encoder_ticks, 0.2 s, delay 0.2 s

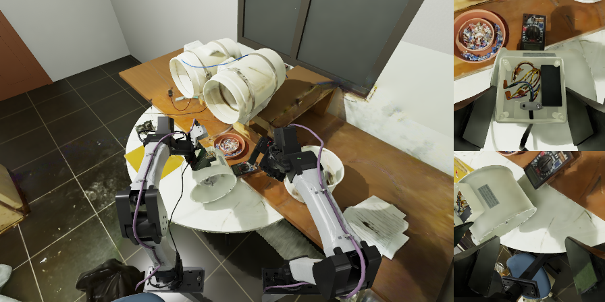R joints 13 76 79 -50 -6 40, 321 -95 261, 63 25 -73, -24 -84 -49, 87. L joints 4 99 88 -49 55 54, 401 114 225, 35 -80 -49, -92 -40 1, 86. Camera -125 6 889, 64 2 -77, 2 -100 -2
2195,2910,2942,1474,1978,2501,87,2091,3171,3052,1491,2675,2660,86

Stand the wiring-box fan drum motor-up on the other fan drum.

2195,2910,2942,1474,1978,2501,87,2092,3168,3049,1492,2675,2660,46
